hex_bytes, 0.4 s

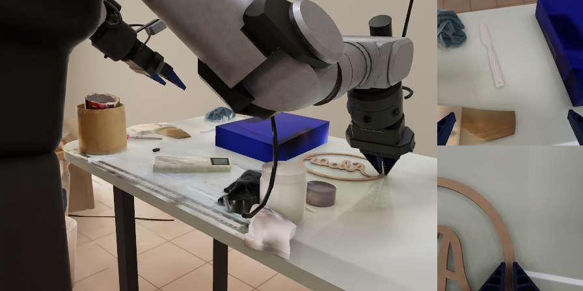R 338 272 798, 36 78 50, 81 0 -59, 9. L -118 134 1072, 67 57 47, 57 0 -82, 103. Camera 283, 0 27 96, 100 -1 0

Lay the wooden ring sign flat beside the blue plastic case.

87180382B800800800FFF800800800800800800000
